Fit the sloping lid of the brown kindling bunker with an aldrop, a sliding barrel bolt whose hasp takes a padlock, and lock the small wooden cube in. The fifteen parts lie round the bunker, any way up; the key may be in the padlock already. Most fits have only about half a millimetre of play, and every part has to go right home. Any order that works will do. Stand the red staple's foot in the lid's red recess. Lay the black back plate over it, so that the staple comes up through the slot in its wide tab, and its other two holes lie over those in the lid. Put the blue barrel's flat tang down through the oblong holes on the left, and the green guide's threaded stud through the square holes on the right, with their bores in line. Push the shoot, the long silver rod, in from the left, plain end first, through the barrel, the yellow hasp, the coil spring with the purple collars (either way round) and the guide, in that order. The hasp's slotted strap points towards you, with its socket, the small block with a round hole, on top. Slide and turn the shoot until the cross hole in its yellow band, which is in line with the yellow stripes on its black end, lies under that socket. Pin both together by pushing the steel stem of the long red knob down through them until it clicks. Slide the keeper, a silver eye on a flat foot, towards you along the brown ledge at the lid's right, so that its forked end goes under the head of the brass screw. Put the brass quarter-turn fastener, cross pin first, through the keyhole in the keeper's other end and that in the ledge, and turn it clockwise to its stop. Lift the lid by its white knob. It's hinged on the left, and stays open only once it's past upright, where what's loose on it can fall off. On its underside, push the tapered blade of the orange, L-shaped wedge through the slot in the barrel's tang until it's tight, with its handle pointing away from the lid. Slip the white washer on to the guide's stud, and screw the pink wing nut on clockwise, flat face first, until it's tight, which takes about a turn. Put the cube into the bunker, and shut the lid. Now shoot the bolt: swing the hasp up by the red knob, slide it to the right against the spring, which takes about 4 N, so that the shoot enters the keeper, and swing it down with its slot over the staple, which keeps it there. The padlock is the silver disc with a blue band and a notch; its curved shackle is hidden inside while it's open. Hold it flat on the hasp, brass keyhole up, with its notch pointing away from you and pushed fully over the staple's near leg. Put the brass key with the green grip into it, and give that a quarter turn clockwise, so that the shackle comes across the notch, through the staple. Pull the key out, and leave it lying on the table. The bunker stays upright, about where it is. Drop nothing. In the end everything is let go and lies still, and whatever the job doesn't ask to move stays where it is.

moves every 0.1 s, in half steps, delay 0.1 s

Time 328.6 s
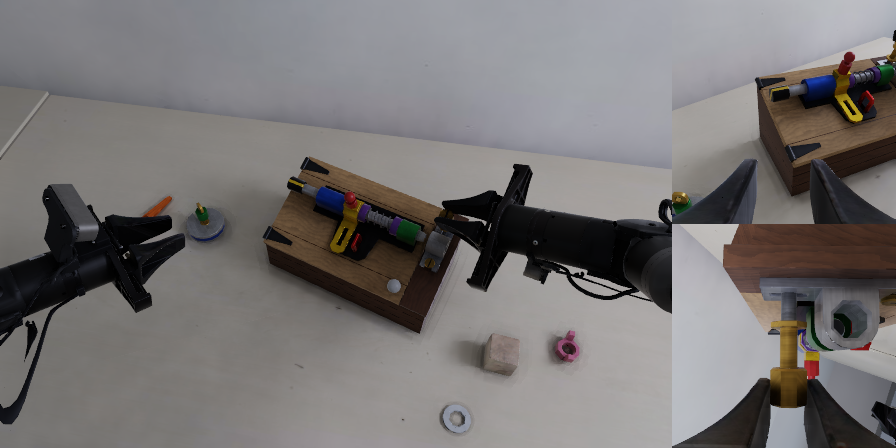C553 R534631350426540554457533416017 L449629342576524561562501422029

hold
R500508502
R501516506
R502522508
R504524507
R503516503
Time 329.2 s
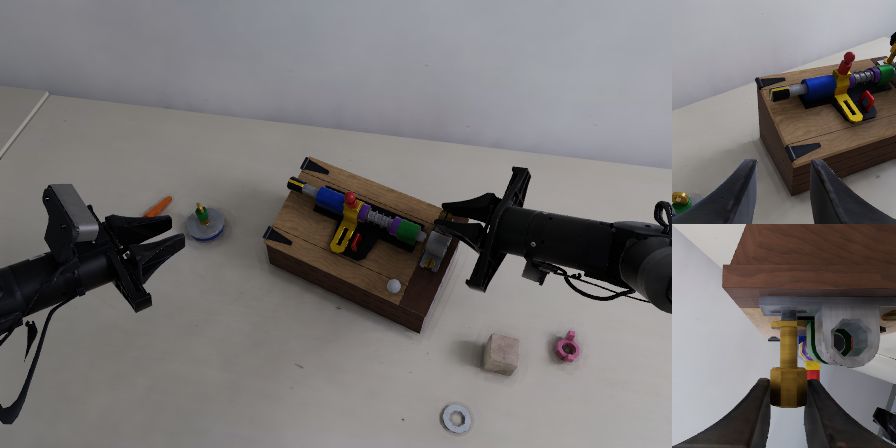C553 R535634351426541554457532416017 L449629342576524561562501422029

R500506502
R500504500
R500504500
R500504500
R500504500
R500504500
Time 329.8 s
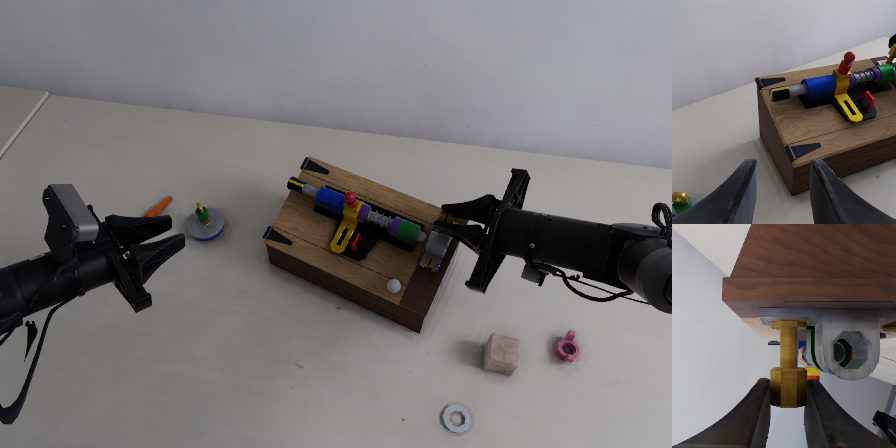C553 R535634351426541554457533416017 L449629342576524561562501422029

R500504500
R500504500
hold
hold
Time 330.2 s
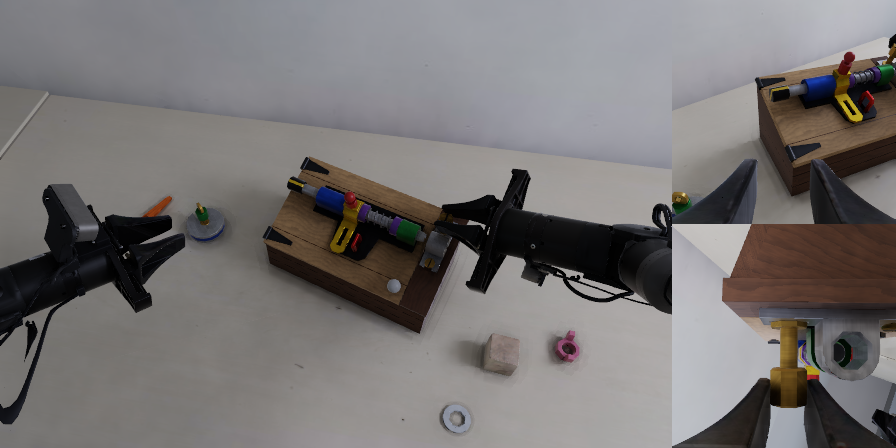C553 R535634351426540554457533416017 L449629342576524561562501422029

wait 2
R500504500500500498518
R500504500500500498518
R500502500500500498514
R498496498
R497498497
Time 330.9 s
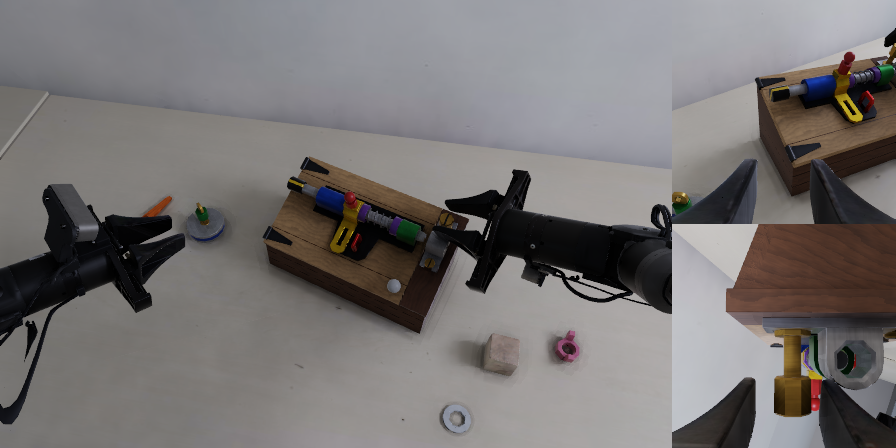C553 R535635351426540554456533416033 L449629342576524561562501422029

R499498496
R510492490502498498500
R521486483503496497500
R517486482510488490500
R509488486517480484500
R500486490526470476500
R496486493531464473500
